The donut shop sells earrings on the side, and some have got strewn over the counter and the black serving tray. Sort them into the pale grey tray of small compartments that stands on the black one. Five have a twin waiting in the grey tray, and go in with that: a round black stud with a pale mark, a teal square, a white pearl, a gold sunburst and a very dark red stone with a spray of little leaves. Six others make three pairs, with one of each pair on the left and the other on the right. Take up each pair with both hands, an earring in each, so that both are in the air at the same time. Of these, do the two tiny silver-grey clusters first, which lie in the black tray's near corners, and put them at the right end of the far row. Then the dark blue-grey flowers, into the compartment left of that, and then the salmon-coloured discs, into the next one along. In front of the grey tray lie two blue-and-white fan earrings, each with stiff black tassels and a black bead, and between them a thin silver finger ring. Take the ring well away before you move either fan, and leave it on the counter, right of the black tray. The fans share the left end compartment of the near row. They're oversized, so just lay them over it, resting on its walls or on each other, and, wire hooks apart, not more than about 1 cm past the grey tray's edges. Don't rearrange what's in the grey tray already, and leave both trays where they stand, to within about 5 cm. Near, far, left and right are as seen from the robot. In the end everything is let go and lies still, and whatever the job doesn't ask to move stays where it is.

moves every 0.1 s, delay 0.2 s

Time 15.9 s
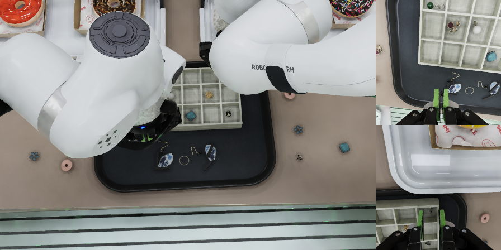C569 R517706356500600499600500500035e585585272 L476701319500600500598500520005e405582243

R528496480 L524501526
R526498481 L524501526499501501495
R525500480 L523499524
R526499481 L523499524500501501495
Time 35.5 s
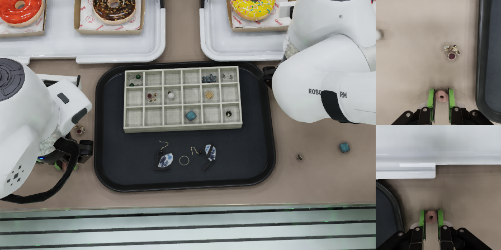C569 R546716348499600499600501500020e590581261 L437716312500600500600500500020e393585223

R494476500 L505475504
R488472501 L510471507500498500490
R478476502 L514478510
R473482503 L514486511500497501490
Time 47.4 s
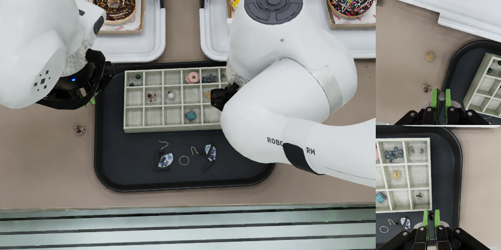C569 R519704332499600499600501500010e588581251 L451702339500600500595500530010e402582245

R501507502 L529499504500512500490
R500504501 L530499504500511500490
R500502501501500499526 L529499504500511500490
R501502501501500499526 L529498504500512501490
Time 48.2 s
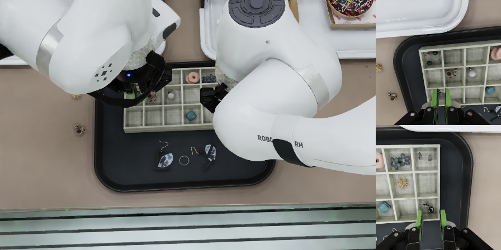C569 R518706333499600500600501500036e587581254 L476702342501600500600499495010e407584259

R534497490 L528504504501511500490
R533499491 L525508503500510500490
R531499491 L514510504500506500490
R532500491 L507509503
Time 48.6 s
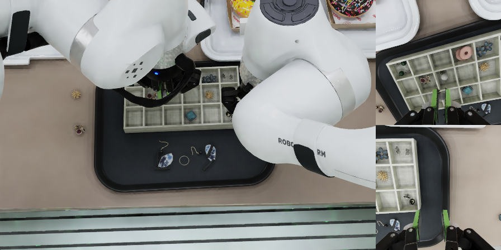C569 R530703330500600500600500500036e591580244 L487704343501600500598499479010e411586266

R533500490 L501506502
R532499491 L501503501
R532499491 L501501501501501500528
R532499490 L501500501501501501528
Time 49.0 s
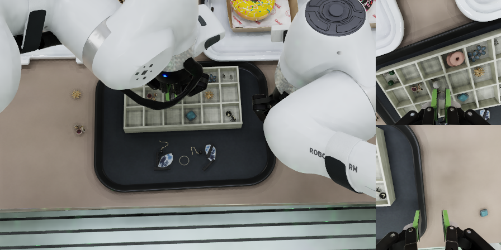C569 R543703326500600500600500500036e595581234 L489707343501600499597499477010e412587269

R532500490 L499493500501501500527
R532500491 L497487500500501500519
R529501492 L484485496500506500511
R528502492 L473489492500511500500
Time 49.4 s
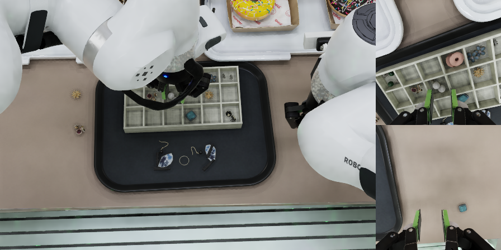C569 R556703322500600500600500500036e599583225 L488706343501600500597499475035e411586267

R524503493 L467496490500513500500
R522504494 L468498490501513499500
R518505496 L470499491501513499500
R515506497 L468499490500513499500
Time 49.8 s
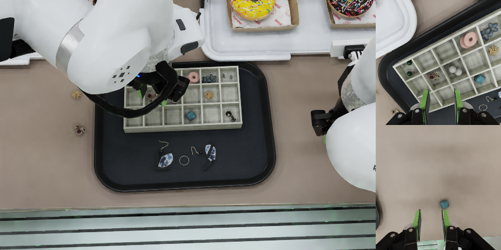C569 R566705320500600500600500500036e601586218 L476703340500600500591500458038e408584259

R510508498 L468499490500513500500
R508510498 L469498491500513500500
R504506500 L469499491501513500500
R502502501 L468499491501513499500
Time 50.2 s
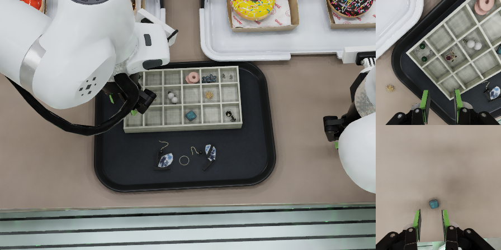C569 R570708318500600500600500500036e601586217 L463703336499600499581500441038e403582249

L471500491501512499500
L475501492500511499500
L487500495500506499500
L489501497500505499500
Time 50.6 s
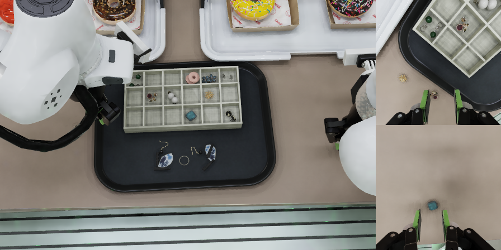C569 R570708318499600500600501500036e601586217 L451704333500600500569500428038e399582242

L489502497501506500500
L488502496501505500500
L490502497501504500500
L493502498500503500500
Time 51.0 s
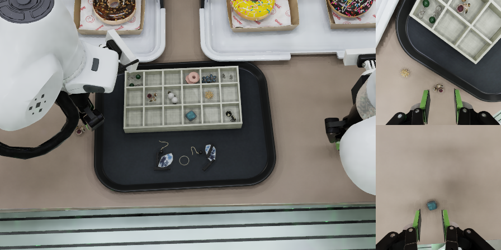C569 R570708318500600500600500500036e601586217 L446705331500600500564500423038e398582239

L493503499500503500500
L495502499
L497502500501502499500
Re495501498 L497504500
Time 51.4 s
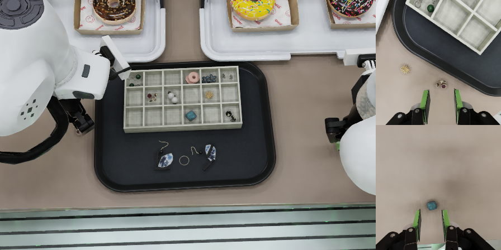C569 R570708318500600500600500500036e601586217 L443706330500600499561499421038e397582238

Re494501498 L497505499500502500500
L499504499
hold
L501499502
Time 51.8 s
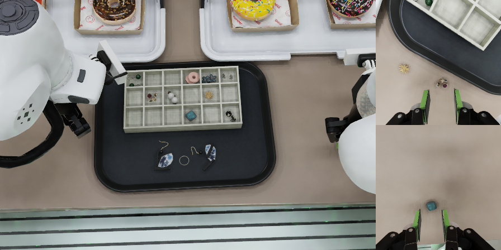C569 R571708319500600500600500500036e600586217 L442708330500600499559499419038e397582238

hold
hold
hold
hold
hold
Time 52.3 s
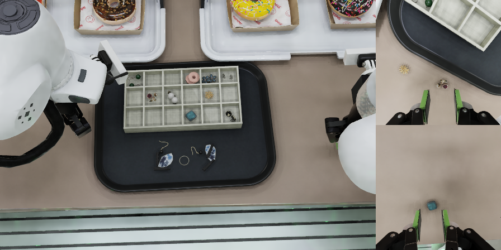C569 R570708318500600500600500500036e600586217 L442708330500600499559500419038e397582239

R501506501 L500506499
R501511502 L500511498
R500510502 L500510499
R499508502 L500507500
R500506502 L500505500
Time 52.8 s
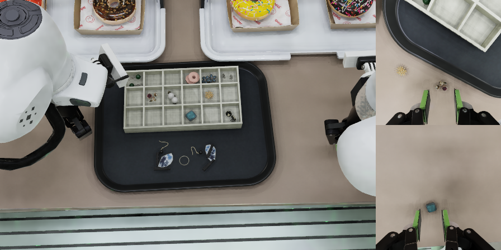C569 R571711319500600499600500500036e599585219 L442711330500600499559499419038e397582240

R500509502 L500508499
R500508502 L500507500
R500506501 L501506500
R500506501 L500506500
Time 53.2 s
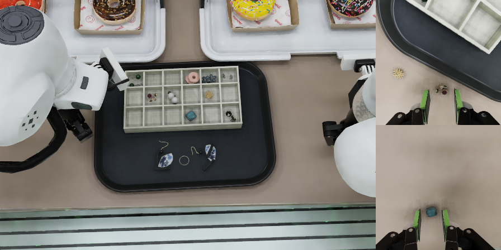C569 R571714319500600499600500500036e598584222 L442714330500600499559499419038e398582242

R500506501 L500506500
R500505501 L500504500
R500502501500500500464 L500501500501500500461
R500501501500500500464 L500500500501500500461
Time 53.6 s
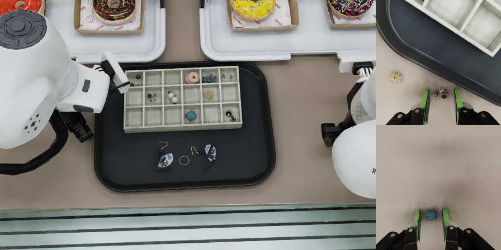C569 R571716319500600499600500500036e598584224 L442716330500600499559499419038e398582244

R499501501500500500467 L500500500500500500464
R499501501500500500476 L499500500500500500473
R499500501500500500481 L499500499500500500479
R500500501500500500481 L500500500500500500479
